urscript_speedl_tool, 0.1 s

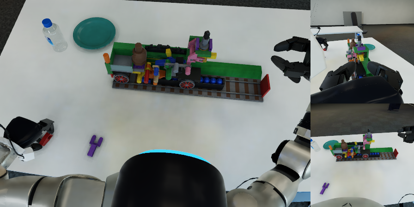R 306 453 363, -91 18 38, 38 -1 92, 24, tips -15 64 132, -15 95 129, -51 38 63. L -351 683 214, 7 99 13, 54 -15 83, 41, tips 6 55 128, 7 105 135, 43 37 57. Camera 699, 0 90 44, 100 0 0

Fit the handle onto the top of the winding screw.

speedl(in_tool([-0.003, -0.001, 0.002, 0.01, -0.01, 0.03]), a=5) # right
rq_move(174) # right
set_thumb([0.000, 0.000, 0.000]) # right
set_index([0.000, 0.000, 0.000]) # right
set_middle([0.000, 0.000, 0.000]) # right
speedl(in_tool([0.016, 0.015, -0.018, -0.06, 0.10, 0.02]), a=5) # left
rq_move(255) # left
set_thumb([0.000, 0.000, 0.000]) # left
set_index([0.000, 0.000, 0.000]) # left
set_middle([0.000, 0.000, 0.000]) # left
